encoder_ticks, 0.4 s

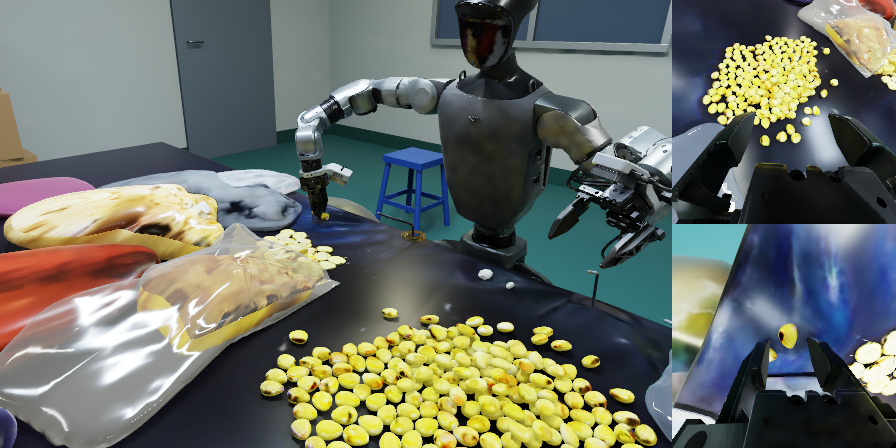R joints -24 -84 34 26 -16 -56 56, 161 -328 22, -11 14 -98, 81 58 -1, 41. L joints -4 48 54 -42 1 86 -83, 217 286 163, 75 -30 -59, -33 -94 5, 82. Camera 847 510 438, -61 -69 -38, -75 66 0
1771,1096,2441,2347,1866,1416,2681,41,2000,2594,2668,1566,2055,3023,1108,82

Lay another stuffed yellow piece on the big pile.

1766,1121,2445,2364,1837,1418,2670,12,2000,2594,2668,1566,2055,3023,1108,82
